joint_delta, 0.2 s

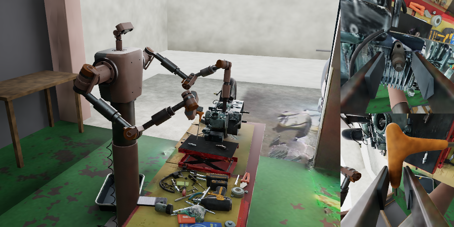R joints 148 -87 -110 -69 72 97 38, 499 -26 434, -4 79 -61, -1 -61 -79, 18. L joints -145 -85 122 -69 -46 105 -48, 626 248 382, 2 -29 -96, 21 -94 28, 35. Camera 935 -1683 1049, -32 88 -34, 94 34 0

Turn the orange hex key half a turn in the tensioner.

R500500500500500500500489 L498501499501500501501499
